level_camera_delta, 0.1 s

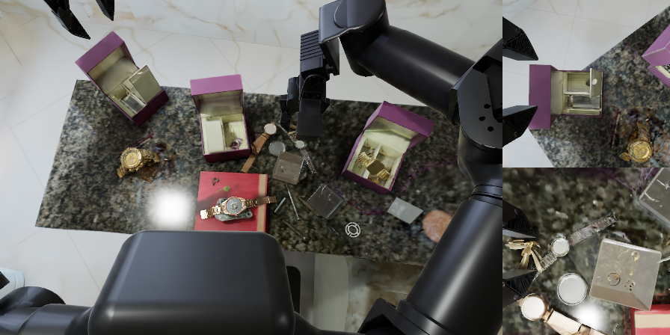R 110 743 337, -1 100 -7, -100 0 9, 40. L -315 527 463, -1 100 0, -67 -1 -75, 55. Camera 761, -1 96 29, 100 1 0

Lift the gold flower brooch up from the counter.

R500488500500500500495 L500500500500500500501
